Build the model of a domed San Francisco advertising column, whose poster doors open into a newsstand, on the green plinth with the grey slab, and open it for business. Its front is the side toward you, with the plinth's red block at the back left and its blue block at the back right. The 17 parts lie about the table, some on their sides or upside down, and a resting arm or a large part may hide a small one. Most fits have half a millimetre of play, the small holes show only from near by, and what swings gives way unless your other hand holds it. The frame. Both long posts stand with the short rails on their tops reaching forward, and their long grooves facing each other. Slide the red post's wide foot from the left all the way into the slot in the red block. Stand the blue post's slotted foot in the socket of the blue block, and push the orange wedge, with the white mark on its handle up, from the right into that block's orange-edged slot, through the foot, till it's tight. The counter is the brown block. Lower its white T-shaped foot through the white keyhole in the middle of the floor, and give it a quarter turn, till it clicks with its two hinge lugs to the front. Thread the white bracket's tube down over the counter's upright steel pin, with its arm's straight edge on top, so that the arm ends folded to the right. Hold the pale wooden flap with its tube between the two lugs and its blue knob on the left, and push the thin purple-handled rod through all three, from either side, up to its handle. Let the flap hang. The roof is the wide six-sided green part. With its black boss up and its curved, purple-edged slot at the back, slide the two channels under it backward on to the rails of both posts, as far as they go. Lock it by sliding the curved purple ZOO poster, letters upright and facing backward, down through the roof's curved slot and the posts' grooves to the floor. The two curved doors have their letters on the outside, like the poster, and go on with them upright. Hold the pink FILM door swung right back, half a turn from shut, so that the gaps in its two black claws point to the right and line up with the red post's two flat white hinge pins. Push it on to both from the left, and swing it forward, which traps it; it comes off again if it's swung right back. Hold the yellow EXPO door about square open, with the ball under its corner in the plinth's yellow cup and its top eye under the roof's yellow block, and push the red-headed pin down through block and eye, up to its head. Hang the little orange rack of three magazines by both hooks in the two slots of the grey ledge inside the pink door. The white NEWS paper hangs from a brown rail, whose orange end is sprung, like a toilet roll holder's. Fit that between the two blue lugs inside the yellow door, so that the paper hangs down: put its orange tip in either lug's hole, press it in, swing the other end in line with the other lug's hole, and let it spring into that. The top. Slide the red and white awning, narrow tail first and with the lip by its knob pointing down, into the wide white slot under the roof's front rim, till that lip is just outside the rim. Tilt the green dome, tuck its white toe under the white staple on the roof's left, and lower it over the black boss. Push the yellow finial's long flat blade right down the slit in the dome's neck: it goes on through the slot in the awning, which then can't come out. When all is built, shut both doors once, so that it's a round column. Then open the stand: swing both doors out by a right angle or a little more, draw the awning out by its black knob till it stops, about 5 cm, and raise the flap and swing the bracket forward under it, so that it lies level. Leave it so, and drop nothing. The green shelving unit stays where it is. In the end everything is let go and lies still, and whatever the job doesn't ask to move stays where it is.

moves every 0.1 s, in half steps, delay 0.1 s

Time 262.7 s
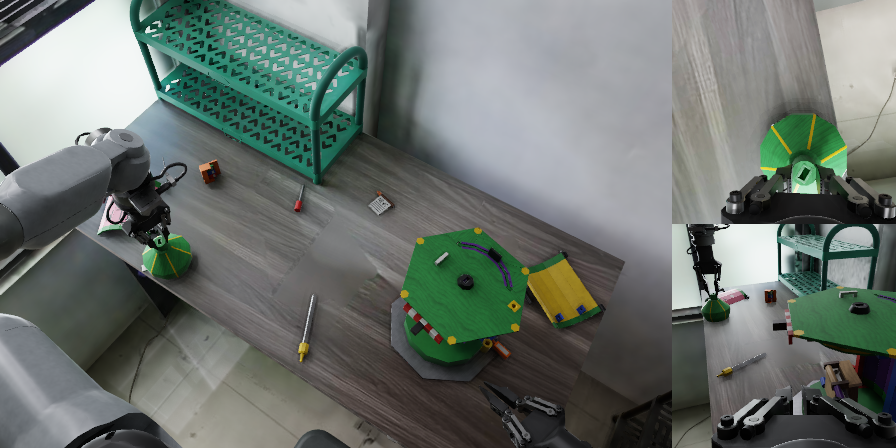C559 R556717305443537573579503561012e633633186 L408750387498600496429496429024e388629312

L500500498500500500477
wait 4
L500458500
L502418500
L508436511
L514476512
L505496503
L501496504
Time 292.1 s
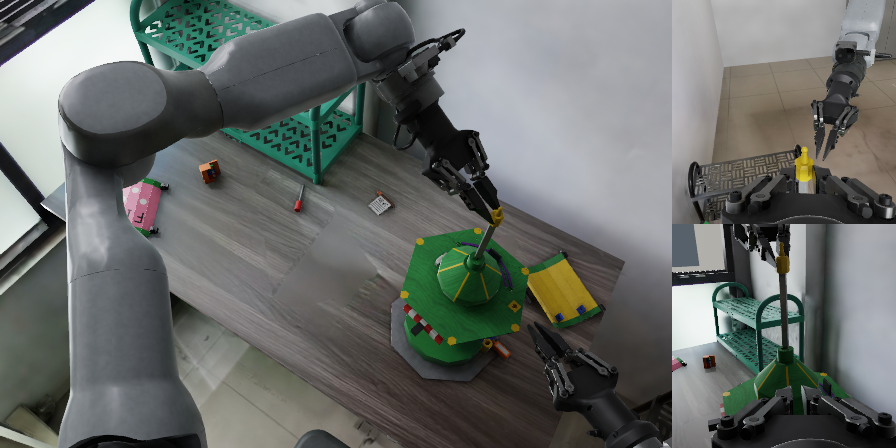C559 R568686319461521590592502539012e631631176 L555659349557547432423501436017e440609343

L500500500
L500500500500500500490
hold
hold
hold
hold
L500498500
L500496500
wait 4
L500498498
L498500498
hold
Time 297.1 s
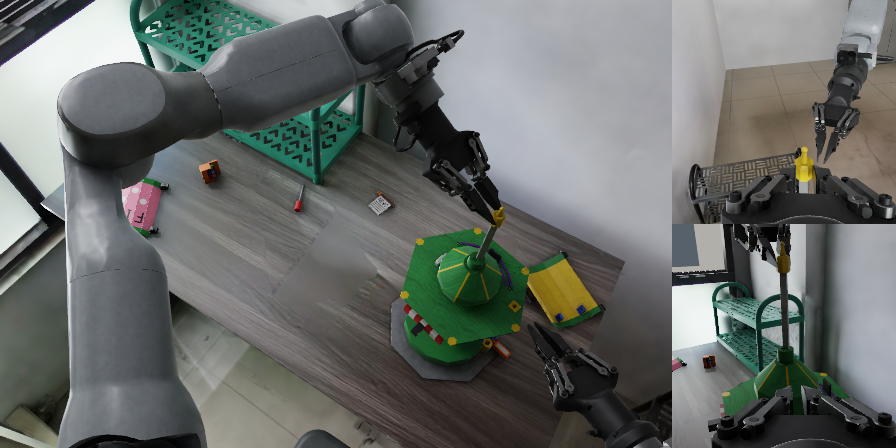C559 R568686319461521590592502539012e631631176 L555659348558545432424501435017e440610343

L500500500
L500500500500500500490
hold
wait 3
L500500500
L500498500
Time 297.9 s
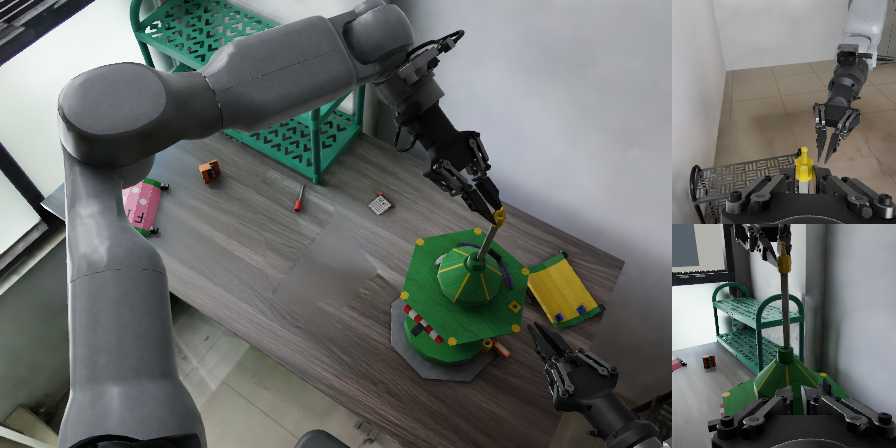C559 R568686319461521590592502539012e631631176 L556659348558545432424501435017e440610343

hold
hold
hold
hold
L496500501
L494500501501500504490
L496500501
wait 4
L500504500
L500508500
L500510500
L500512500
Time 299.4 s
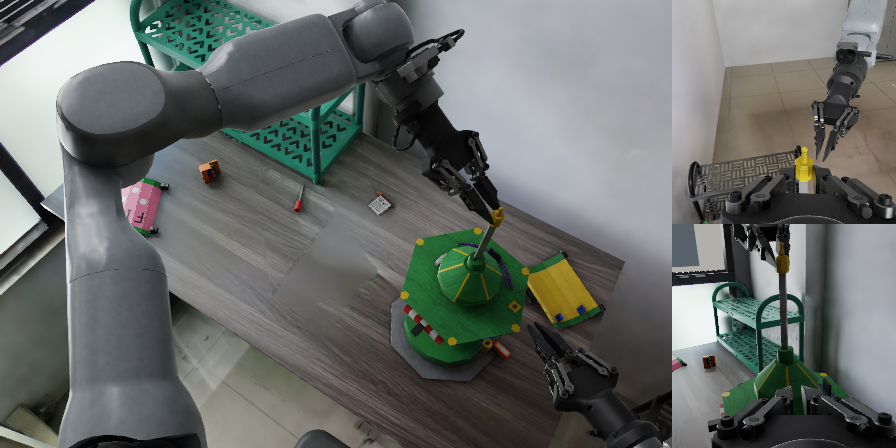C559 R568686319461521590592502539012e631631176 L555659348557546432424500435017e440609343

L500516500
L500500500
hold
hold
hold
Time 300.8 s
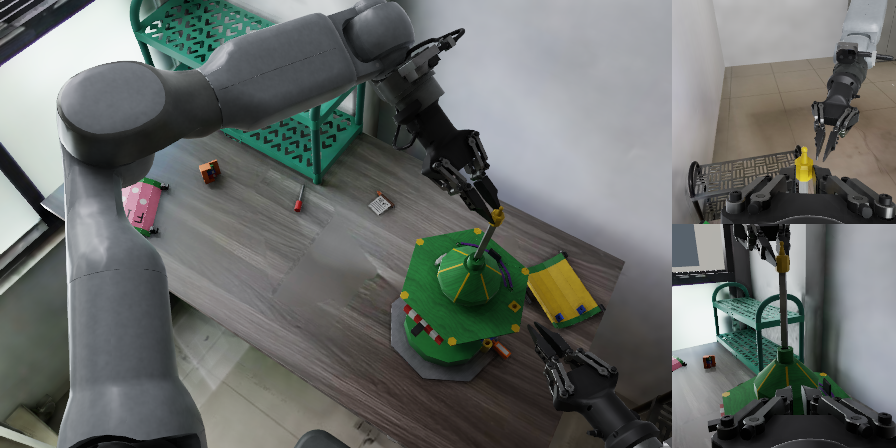C559 R568686319461521590592502539012e631631176 L555659349557547433424500435017e440609343

hold
hold
hold
hold
hold
L498500498
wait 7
L500504500
L500508500498498500490
L500512500
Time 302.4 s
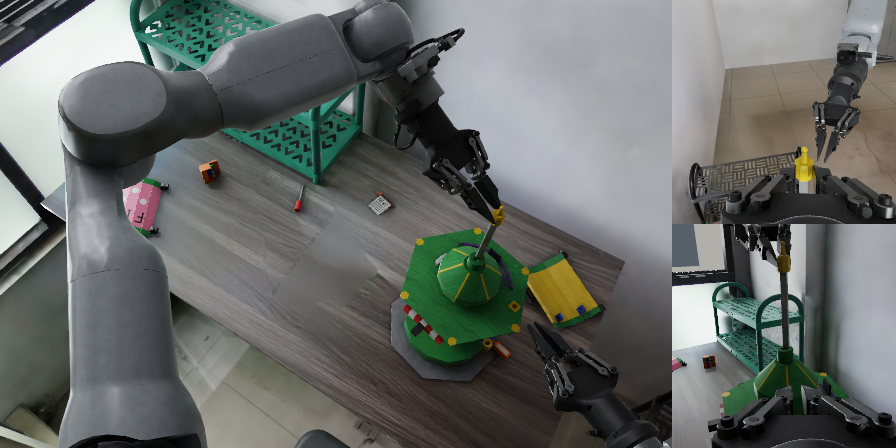C559 R568686319461521590592502539012e631631176 L555659349558546433424501435018e440610343

L500514500
L500516498
L500500500500500500490
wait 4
L498498498500496502490
L495494495500490502490
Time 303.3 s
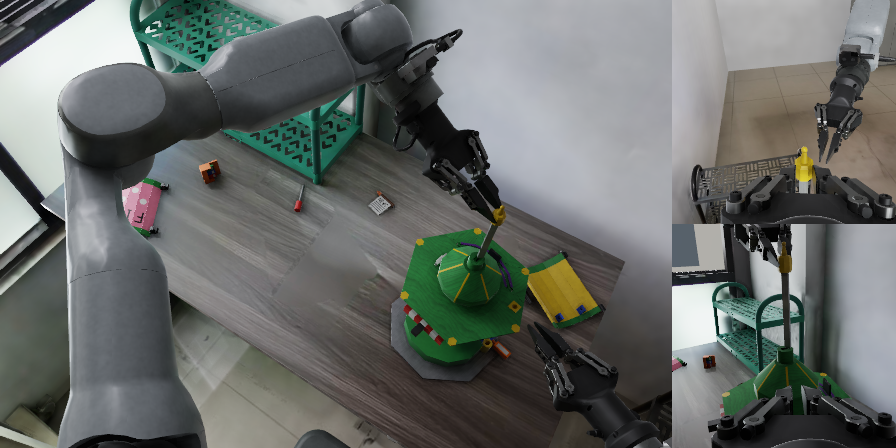C559 R568686319461521590592502539012e631631176 L556659349559545433425501434018e438610342

L497494496500476500490
L499496496500466500490
L497500492500464500490
L498498488500464500490
L498498488500464500490
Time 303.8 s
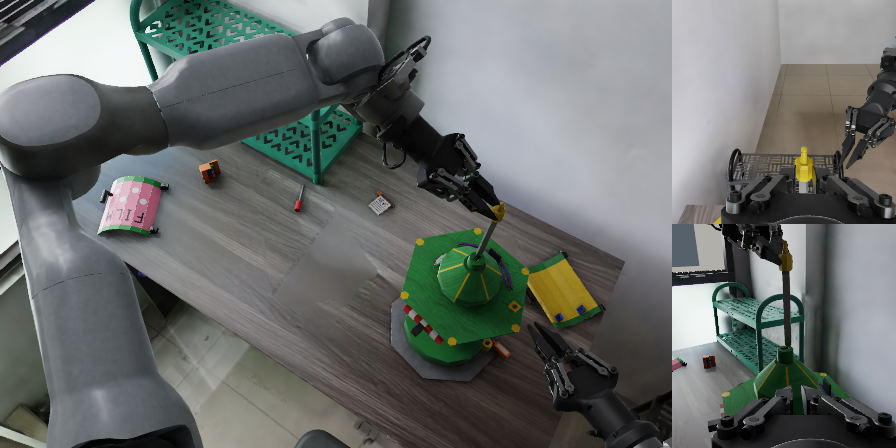C559 R568686319461521590592502539012e631631176 L556659350575546452446500416018e424610338

L498496486500464498490
L500498486500464498490
L500498486498464500490
L500498486498466500490
L500496488500464498490
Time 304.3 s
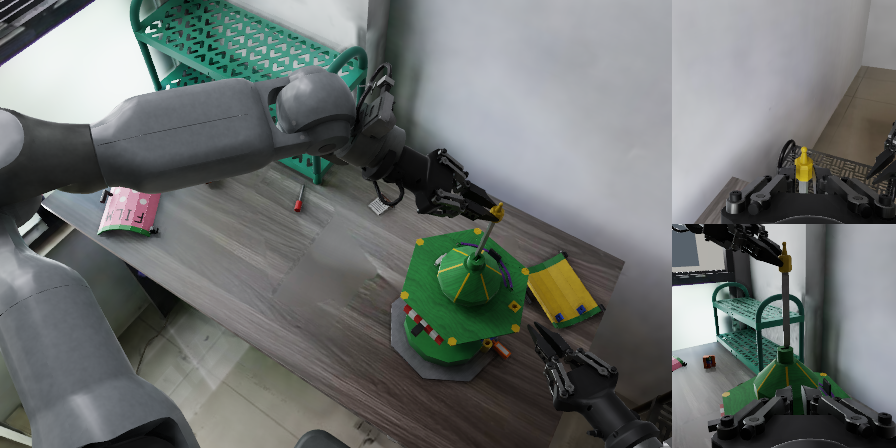C559 R568686319461521590592502539012e631631176 L555659351587545481479500402017e409613330

L500496488500480498490
L501496484
L502496498
L502496500
L502496500
L500496502
L500496502
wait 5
L500500500502500502490
hold
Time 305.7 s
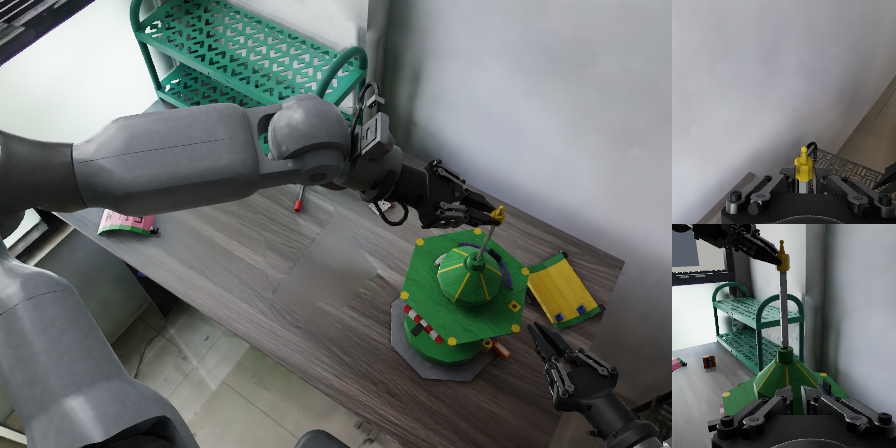C559 R568686319461521590592502539012e631631176 L555659349589545492491500400017e405614328

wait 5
L500504500
L500508500
L500510500
L500514500500502500490
L500516500
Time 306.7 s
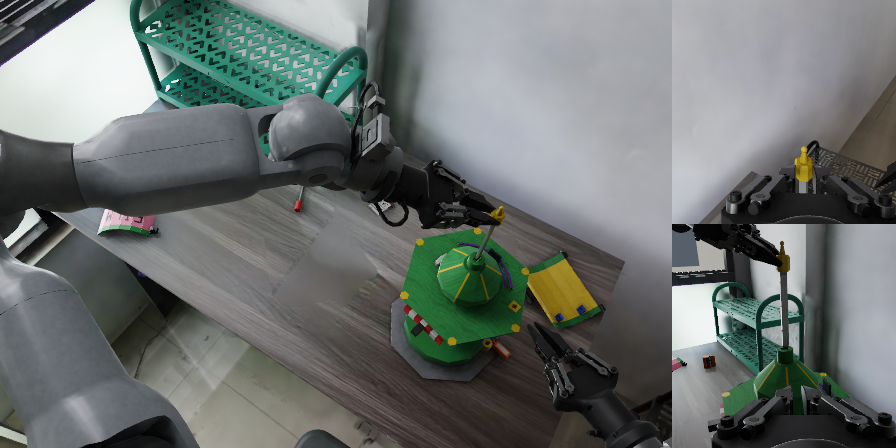C559 R568686319461521590592502539012e631631176 L555659350589545493491501400017e405614328

L498516500
L498512500
L498506500
L498506500
L498506500
L498506500
L498506500
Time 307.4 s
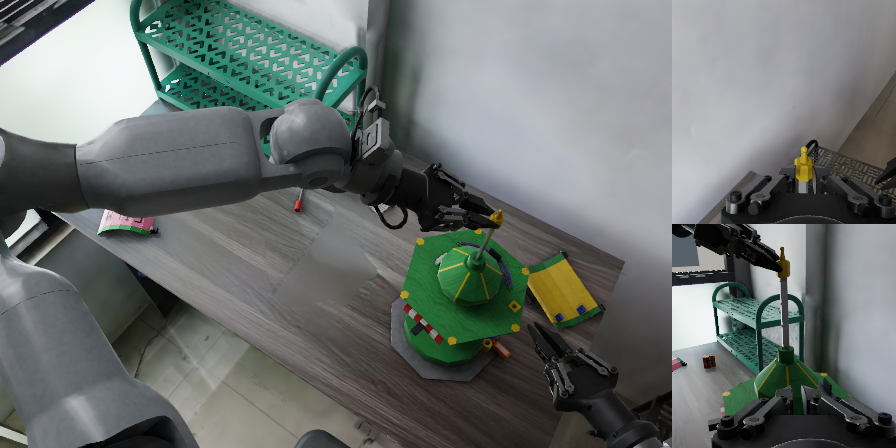C559 R568686319461521590592502539012e631631176 L555661349589545492490502400017e405614328

hold
hold
hold
L500506502
L498512502
L498514500
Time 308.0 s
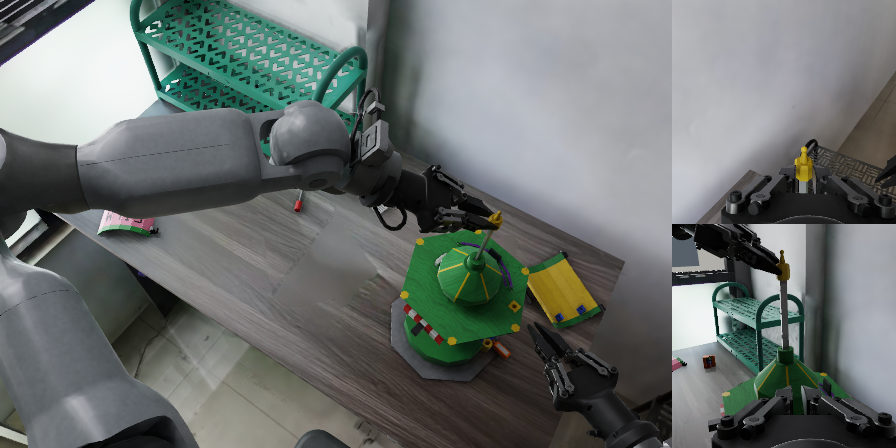C559 R568686319461521590592502539012e631631176 L555662349589545492490501400018e405615328

L498512500
L500514500
L500514500
L500514500
L500514500
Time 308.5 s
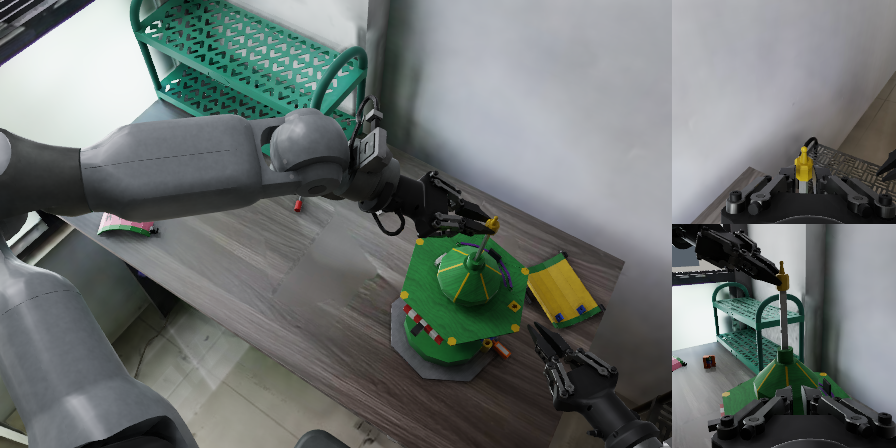C559 R568686319461521590592502539012e631631176 L555665350589545492490501400018e405616328

L500514500
L500514500
L500516502
L500514502
L500514502
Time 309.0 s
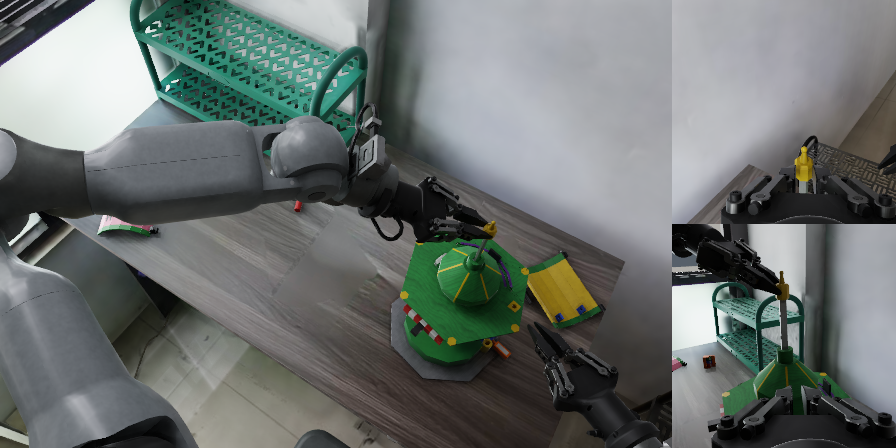C559 R568686319461521590592502539012e631631176 L555669350589545492490501400018e406616328

L500516502
L500516500
L500514500
L502516502
L502516502
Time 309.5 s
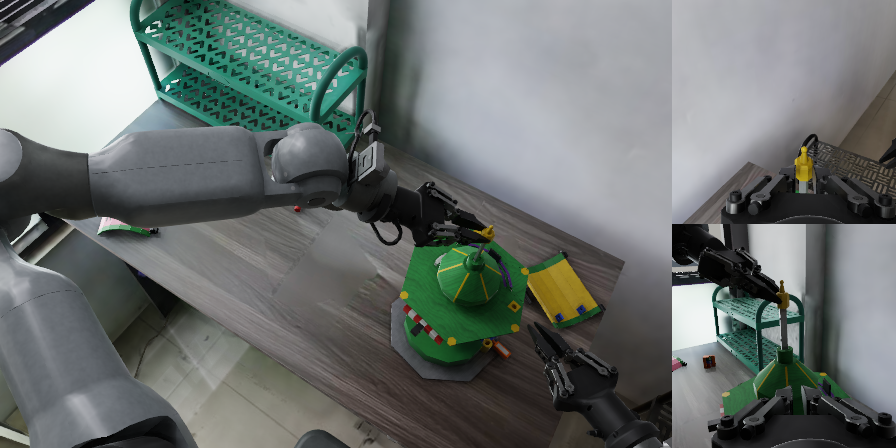C559 R568686319461521590592502539012e631631176 L555672350589545492490501400018e406617329

L500514500
L500514500
L500514500
L500514502
L502516502
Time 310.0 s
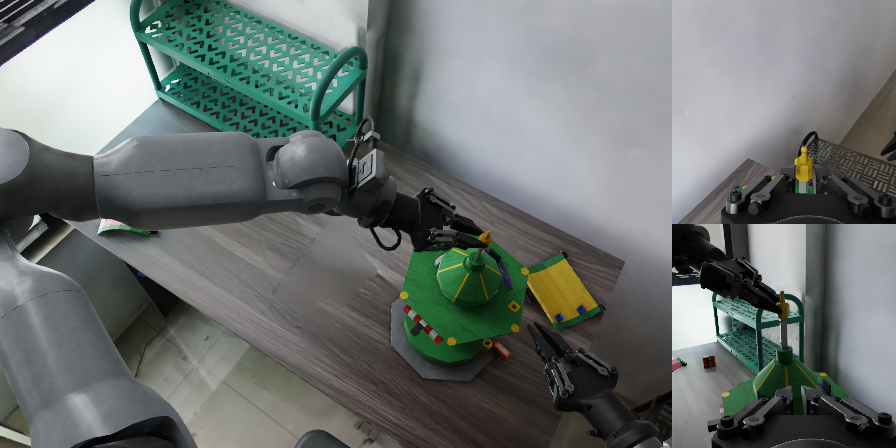C559 R568686319461521590592502539012e631631176 L555675350589545492490501400018e407618329

L500516502
L500514500
L500514500
L500514502
L502514502
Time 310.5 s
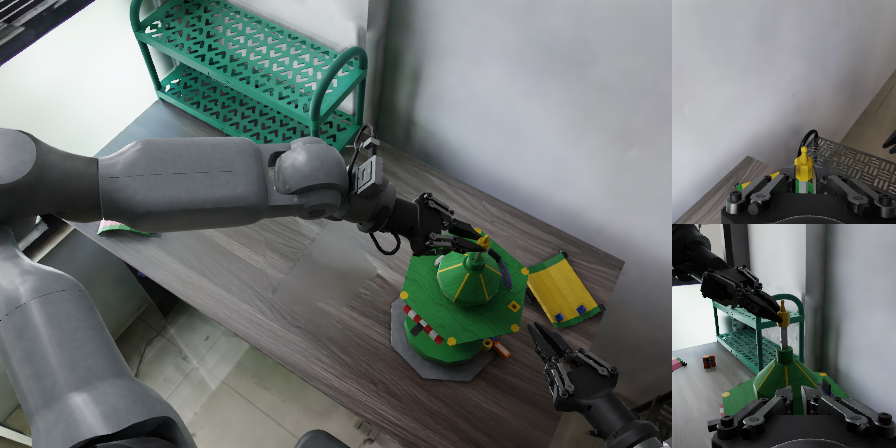C559 R568686319461521590592502539012e631631176 L555679350589545492490501400018e407618330

L502516502
L500514500
L500514500
L500516502
L500516502
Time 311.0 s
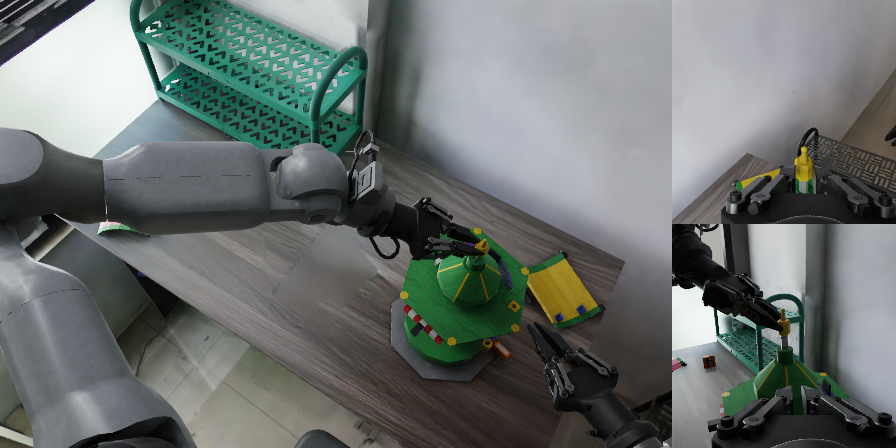C559 R568686319461521590592502539012e631631176 L555682350589545492490501400018e408619330

L500514502
L502514502
L500514500
L500514500
L500516500
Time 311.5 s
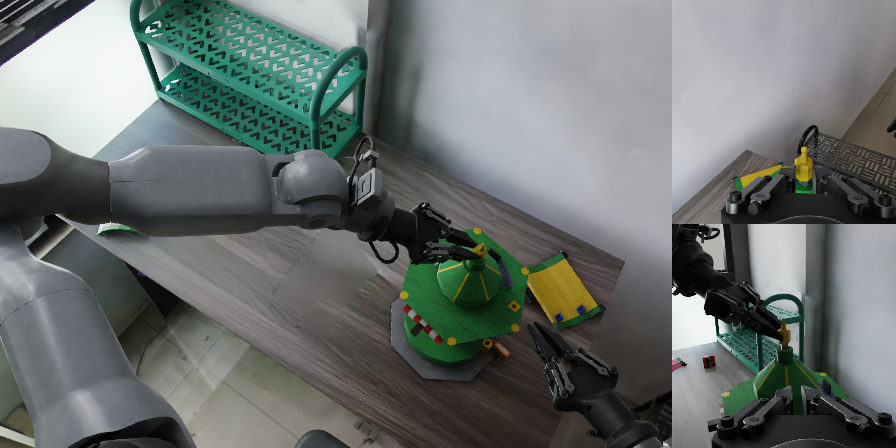C559 R568686319461521590592502539012e631631176 L555685350589545492490501400018e409619331

L502514502
L502508502
hold
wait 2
L500502500500500500514
L500502500500500500509
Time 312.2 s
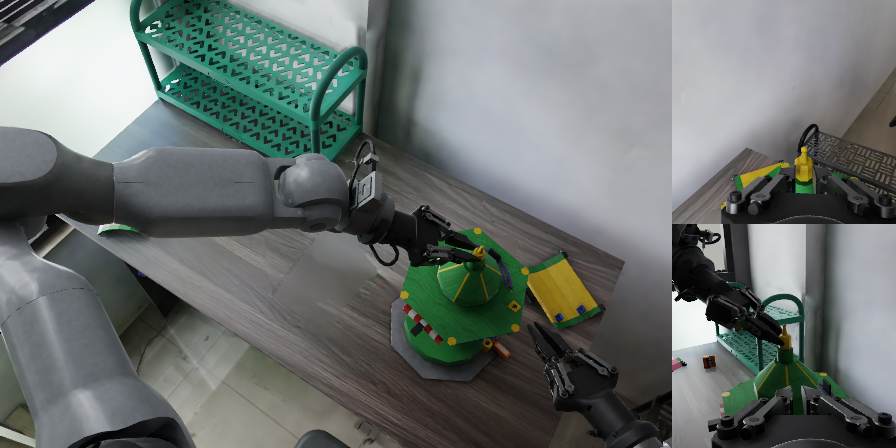C559 R568686319461521590592502539012e631631176 L555687350589545492490501400018e409620331

L500502500500500500507
hold
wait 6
L474486500
L446470503
L458474505
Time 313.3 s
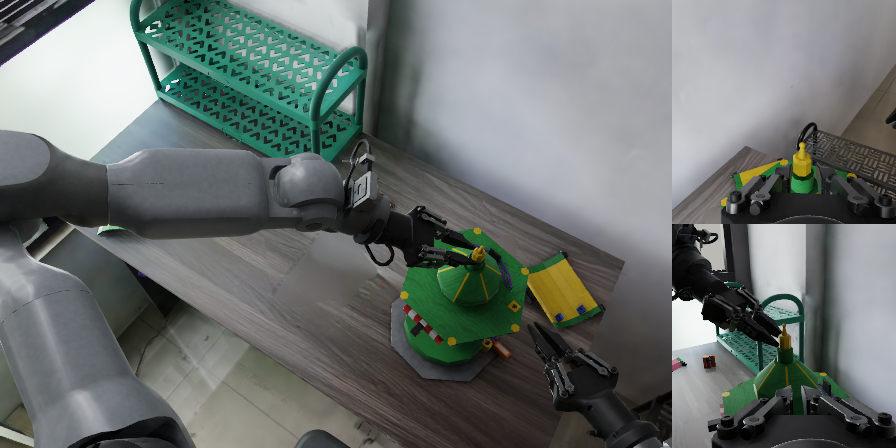C559 R568686319461521590592502539012e631631176 L550685350589545492490501400026e406620329

L458488505500500500489
L442500505500502500489
L432502517500498500492
L438512516500494500500
L438520518502492500500
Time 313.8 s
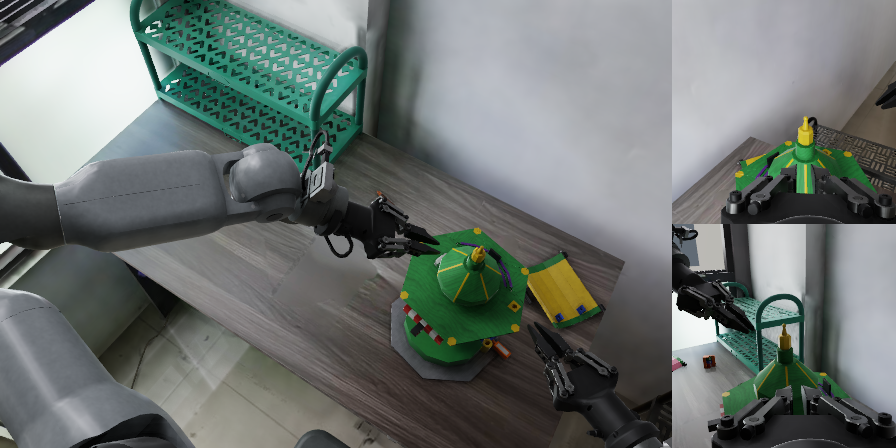C559 R568686319461521590592502539012e631631176 L536685353589546493492501400015e394623319

L435526514502490502500
L459516509500494502500
L461516508502490500500
L448522515506482501500
L434530515504478501500
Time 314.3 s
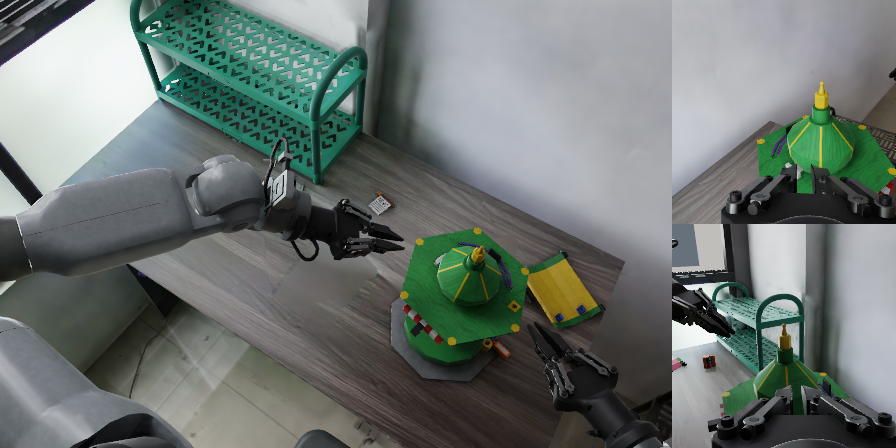C559 R568686319461521590592502539012e631631176 L524690357588547502500504400015e387627310

L462518502502488502500
L462518506502486502500
L449522512504480501500
L434532515505476503500
L460518504502486502500
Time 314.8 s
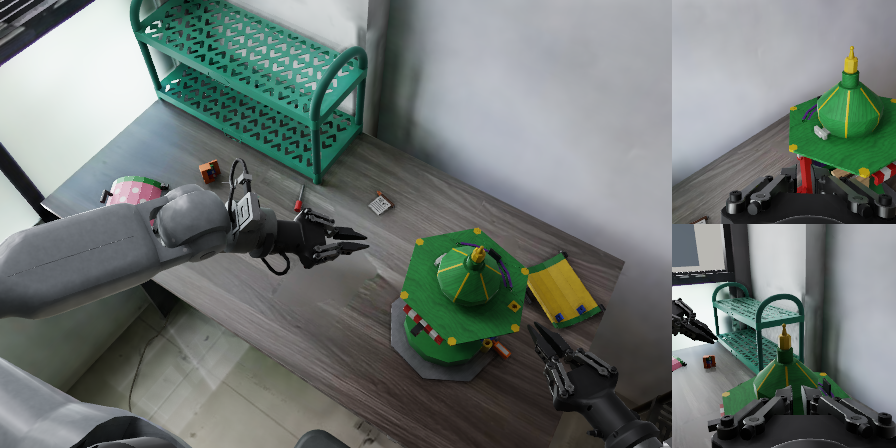C559 R568686319461521590592502539012e631631176 L511697361586548519517509402015e379632296

L462518504502486502500
L447524513507482505500
L434532515507478505500
L462518506502486502500
L462518504503486504500
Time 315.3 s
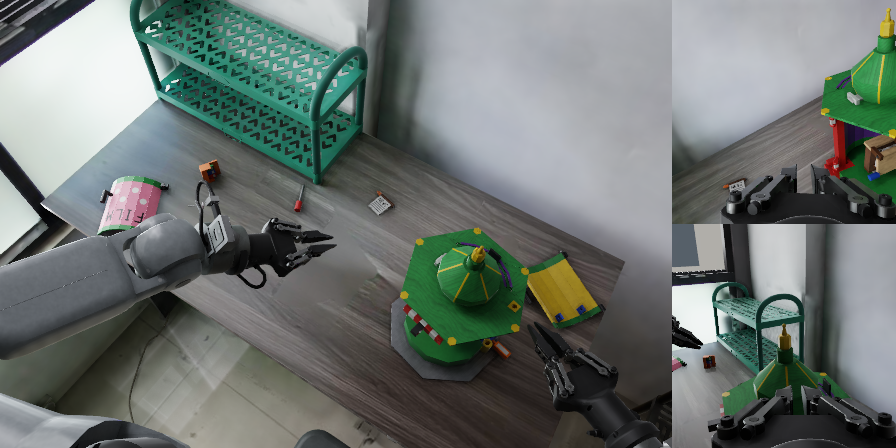C559 R568686319461521590592502539012e631631176 L498703364580549534531515406015e374635284

L447522513505480505500
L434532515505476507500e489516445
L462520506503488504500e495514466
L465514508505488503500
L448518517507480507500
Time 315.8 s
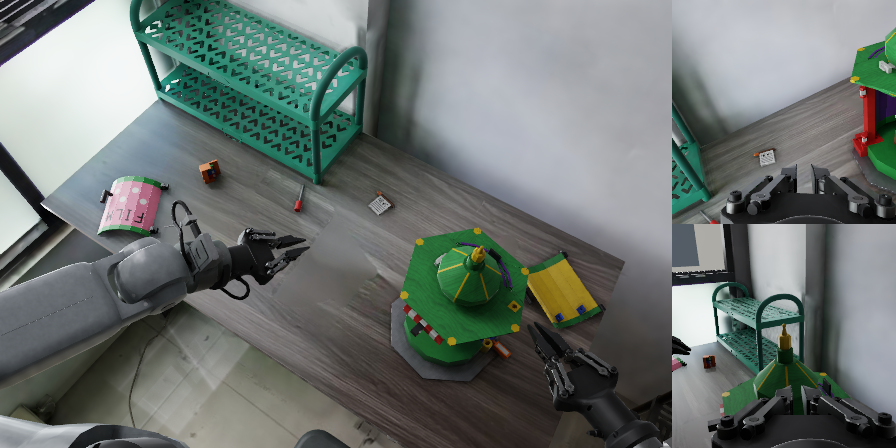C559 R568686319461521590592502539012e631631176 L486708368572551548544520412015e372637275

L435530512505476507500
L464520504503488504500
L462520506503488506500
L446524515507482507500
L433534513506478509500
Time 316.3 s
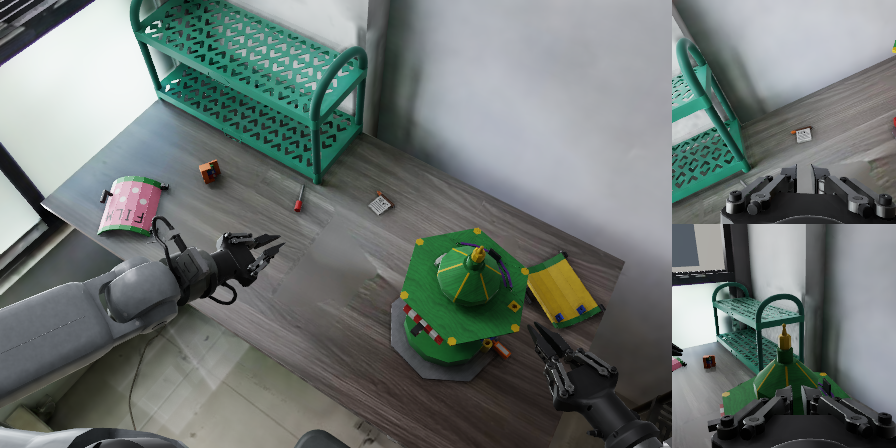C559 R568686319461521590592502539012e631631176 L471714372559551563557529423015e372638269

L459522507503486506500
L461520508503488508500
L444524515506482509500
L432532515506478511500
L434532515508478513500
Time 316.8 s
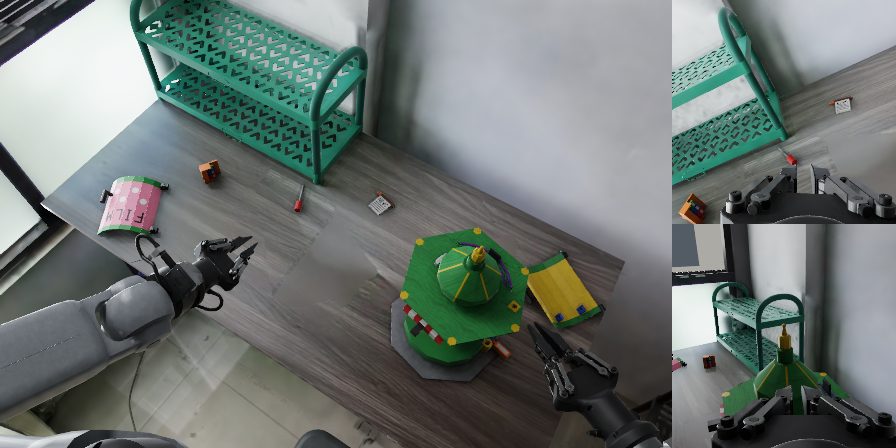C559 R568686319461521590592502539012e631631176 L457721375543552574566538435015e371639266

L436530516508480513500e503520491
L436532516506480511500e503522493
L459518513503488506500
L461518510503488508500
L446522517508484513500
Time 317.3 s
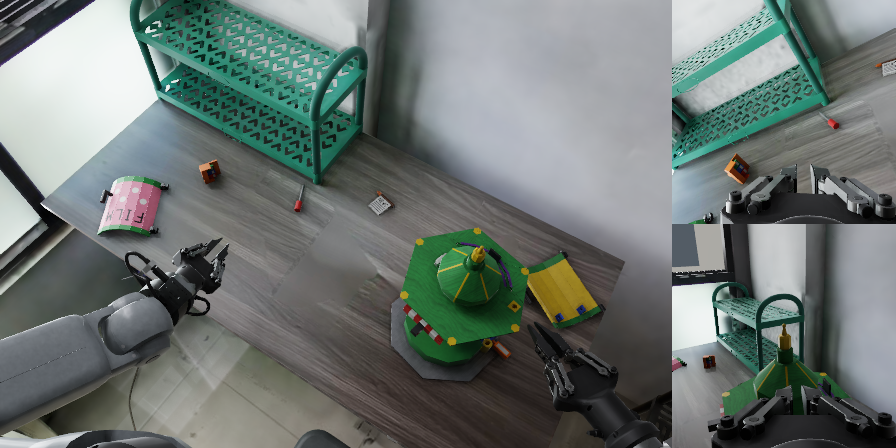C559 R568686319461521590592502539012e631631176 L444726379527551582570548447015e372642266

L436532516506482515500
L436532516506482515500
L436530518508482515500
L436530518507482517500
L434530519507482517500
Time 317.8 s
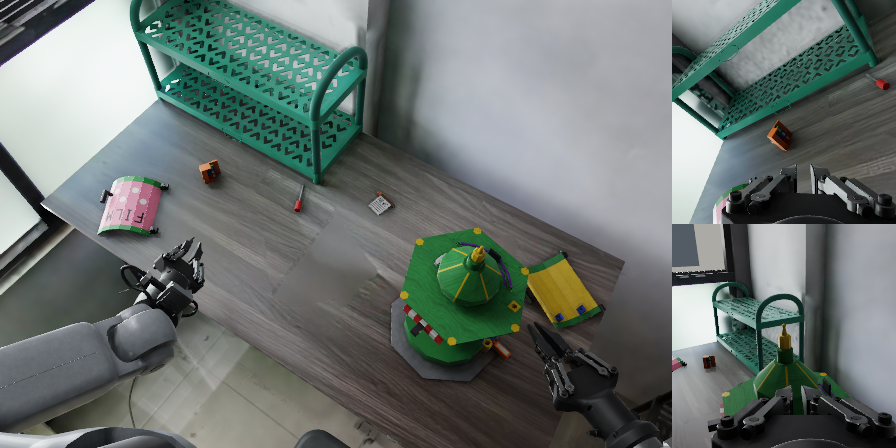C559 R568686319461521590592502539012e631631176 L428733383508548588570560461015e373646268

L436530520509484517500e511540504
L434532519507484517500e512544502
L432532517507484517500
L434530519507484519500
L434532517507484519500
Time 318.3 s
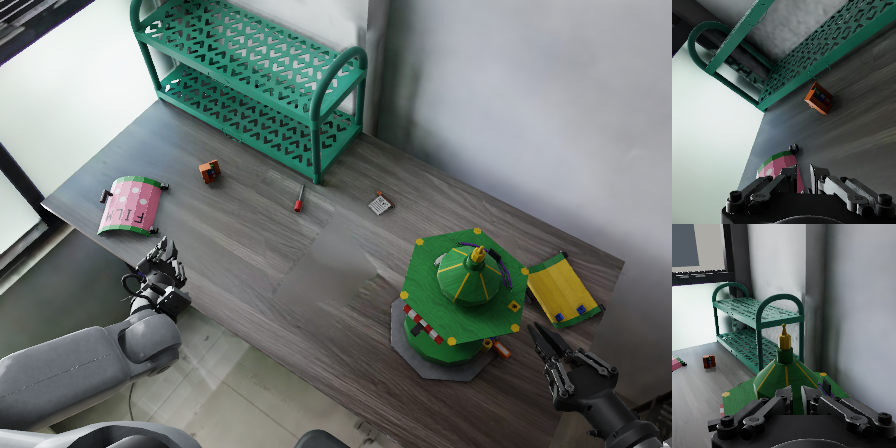C559 R568686319461521590592502539012e631631176 L410741388486540591563574477015e376656271

L436532518507486519500
L432532517507486519500
L432532517507484519500
L457520509504490512500
L459520511503492508500
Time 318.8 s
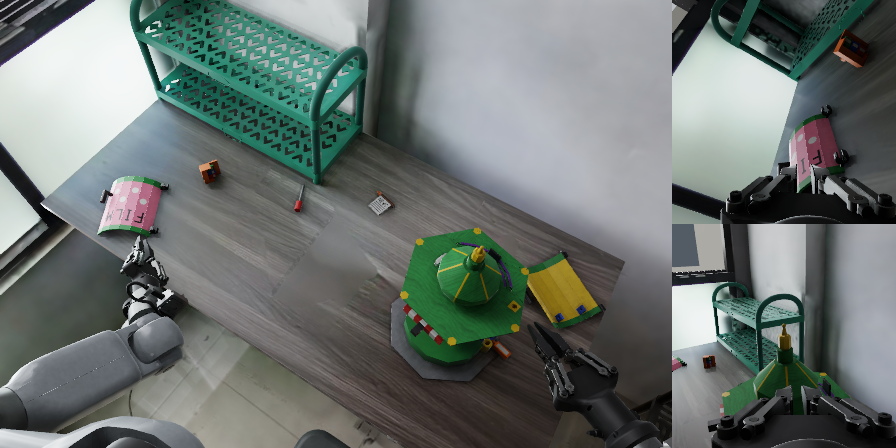C559 R568686319461521590592502539012e631631176 L396748392471531590553584488015e381666272

L446524517506492509500
L438530516504490512500
L455522509502494510500
L467516509
L467516509
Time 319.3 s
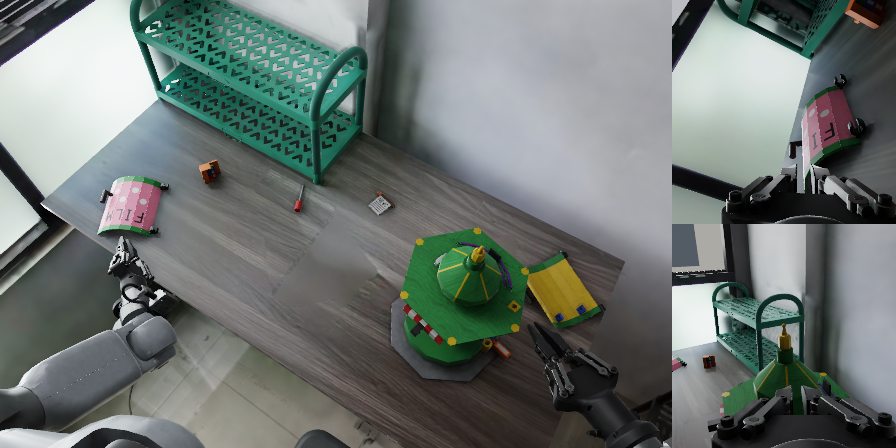C559 R568686319461521590592502539012e631631176 L384753395464526590546588493015e384672273

L469516507
L475512506
L481510507
L485508506502498500500
L488506504
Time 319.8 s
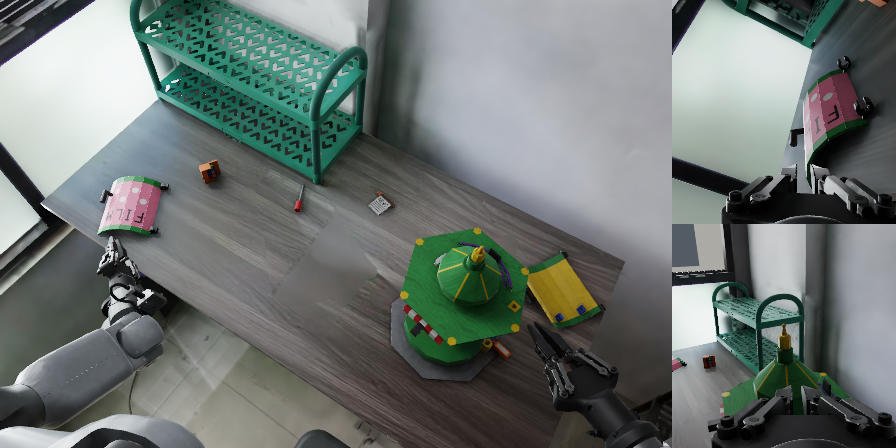C559 R568686319461521590592502539012e631631176 L377756397463525590546589494015e385673274

L488508502
L488508504
L488508504
L494506503
L500504500
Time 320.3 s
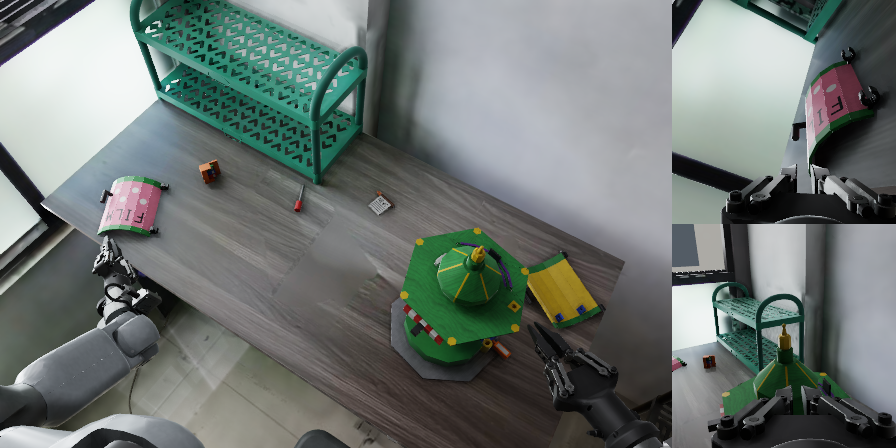C559 R568686319461521590592502539012e631631176 L374757397463525589546589494015e386674275

L504502501
L504502501
L504502501
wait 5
L497504505
L495506509
L492506511
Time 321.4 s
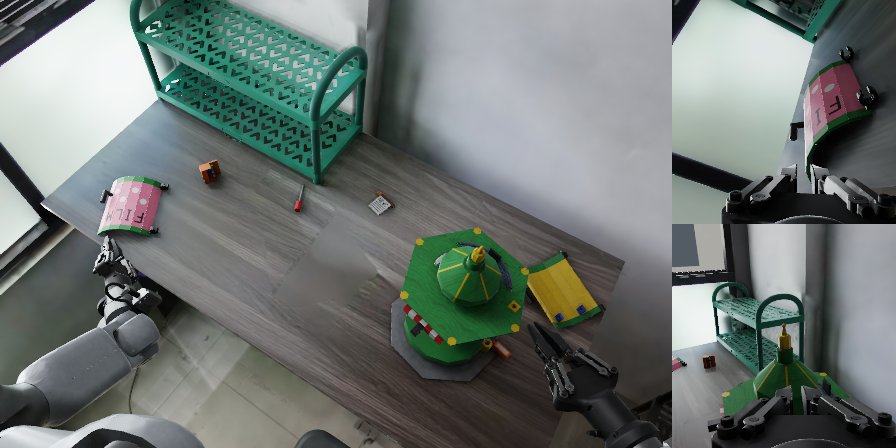C559 R568686319461521590592502539012e631631176 L374758398463525589546589494015e386674275

L492506511
L492506511
L494506511
L494506513
L494504511
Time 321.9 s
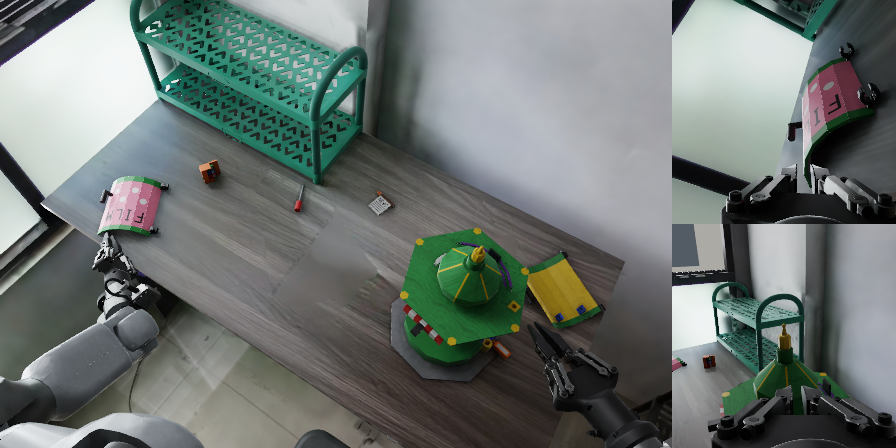C559 R568686319461521590592502539012e631631176 L373760401463525589546589494015e388676277

L492504511
L492506511
L492506511500498500500
L492504511
L495502509
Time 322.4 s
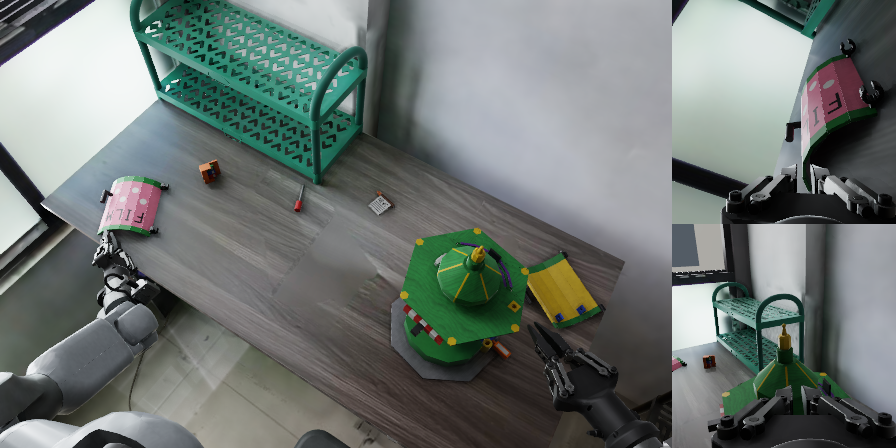C559 R568686319461521590592502539012e631631176 L371761404463525589546588494015e390678279

L493502509
L494504511
L494502511
L494502511
L494504511
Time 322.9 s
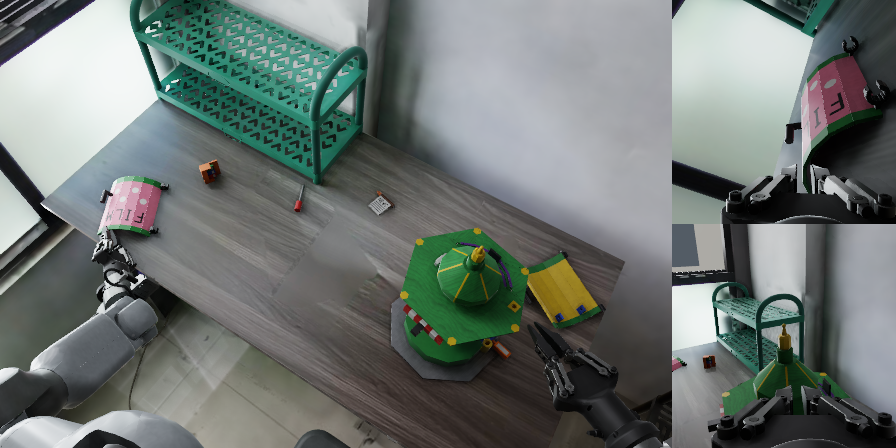C559 R568686319461521590592502539012e631631176 L370762407462525589546588494015e391679281

L493504509
L493504509
L494504511
L494502511
L497500505
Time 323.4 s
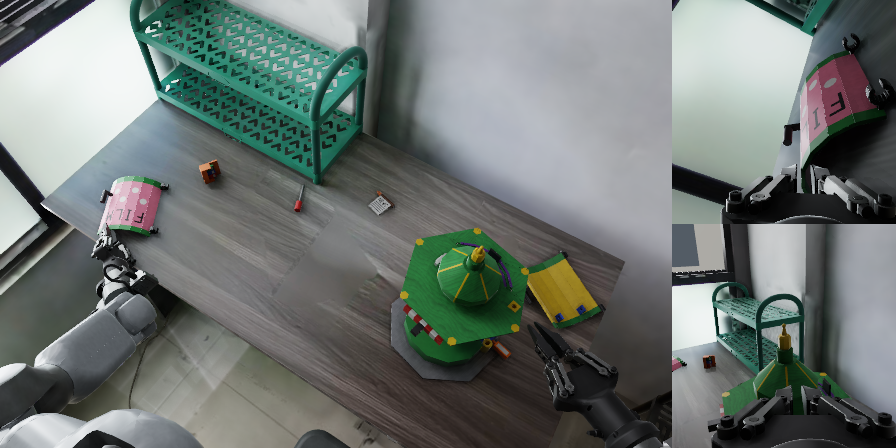C559 R568686319461521590592502539012e631631176 L369763409463525589546588494015e393680282

hold
hold
hold
L500500500500500500485
L500500500500500500485
L500500500500500500492
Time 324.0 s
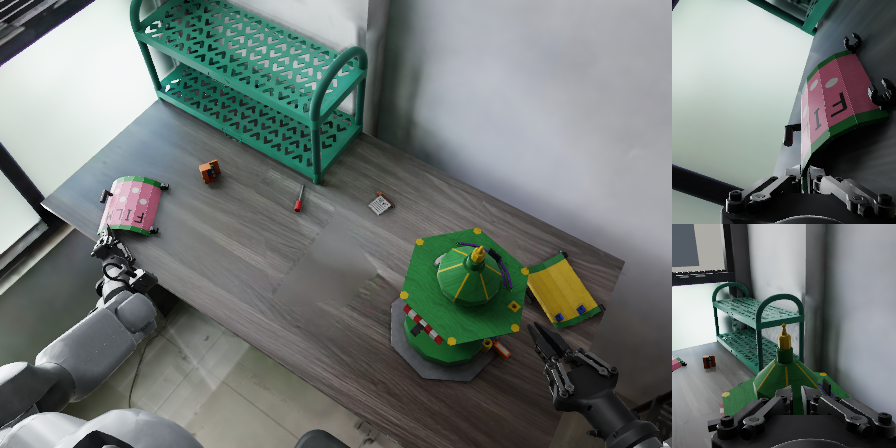C559 R568686319461521590592502539012e631631176 L369763410462525589546589494005e392679283

L500500500500500500495
L500500500500500500495
L500500500500500500495
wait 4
L500454500
L500410500
L501424508
L509470507
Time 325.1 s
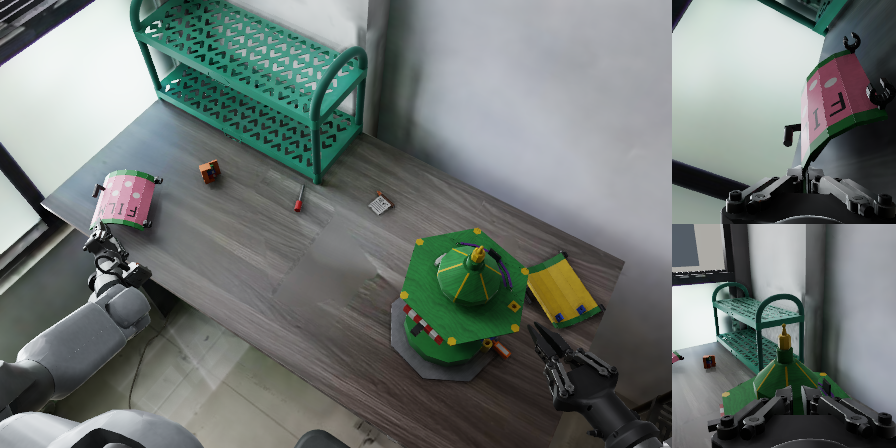C559 R568686319461521590592502539012e631631176 L368753410462526589546589494005e388674281

L503504495
hold
hold
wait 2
R491524483502492500500 L522494500495508497495
R484546466502484502500 L544492499489516494495
